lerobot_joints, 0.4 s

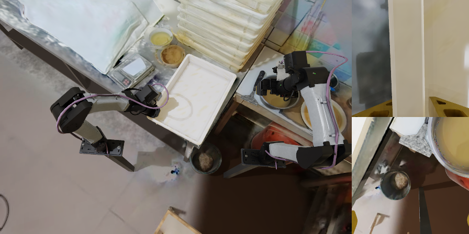R joints 9 70 80 -81 0 8, 235 -363 248, 31 5 -95, 2 -100 -4, 94. L joints -49 87 41 -20 2 -27, 202 157 33, 23 -33 -92, -42 -89 21, 21. Camera -223 24 1003, 38 2 -92, 7 -100 1
{"right_j1.pos": 9.2, "right_j2.pos": 70.4, "right_j3.pos": 80.0, "right_j4.pos": -81.2, "right_j5.pos": 0.1, "right_j6.pos": 8.3, "right_grip.pos": 100, "left_j1.pos": -49.1, "left_j2.pos": 87.4, "left_j3.pos": 40.9, "left_j4.pos": -19.8, "left_j5.pos": 2.0, "left_j6.pos": -26.7, "left_grip.pos": 23}

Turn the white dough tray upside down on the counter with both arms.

{"right_j1.pos": 17.8, "right_j2.pos": 68.5, "right_j3.pos": 74.3, "right_j4.pos": -79.3, "right_j5.pos": 1.7, "right_j6.pos": 18.8, "right_grip.pos": 100, "left_j1.pos": -47.8, "left_j2.pos": 83.3, "left_j3.pos": 42.4, "left_j4.pos": -25.2, "left_j5.pos": 4.0, "left_j6.pos": -21.3, "left_grip.pos": 6}
